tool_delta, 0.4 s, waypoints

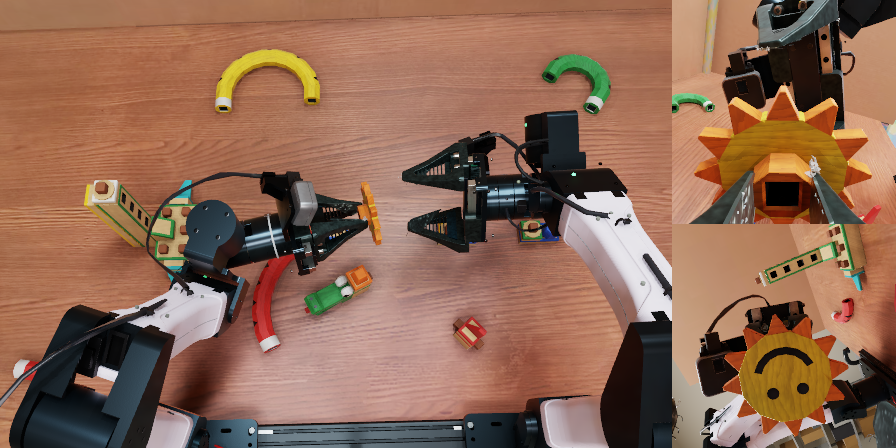R 91 680 274, -99 17 2, 15 92 -37, 91. L 17 690 258, 97 -2 23, 22 -22 -95, 26. Camera 908, -1 94 34, 100 1 0

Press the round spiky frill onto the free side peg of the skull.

R489505530500498509501 L500500500500500500474
